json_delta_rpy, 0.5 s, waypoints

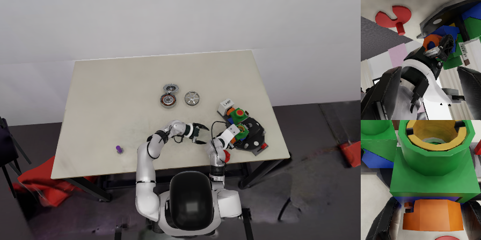R 337 -252 77, 45 -73 -51, -85 -53 0, 63. L 329 -111 130, -6 -84 -54, 92 -26 30, 59. Camera -100 35 1049, 49 -3 -87, -5 -100 0

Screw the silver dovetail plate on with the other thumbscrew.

{"right": {"position": {"x": 0.0, "y": 0.0, "z": -22.0}, "rotation": {"roll": -0.1, "pitch": -0.1, "yaw": 0.0}, "grip": 0.59}, "left": {"position": {"x": -0.1, "y": -0.4, "z": 0.4}, "grip": 0.73}}
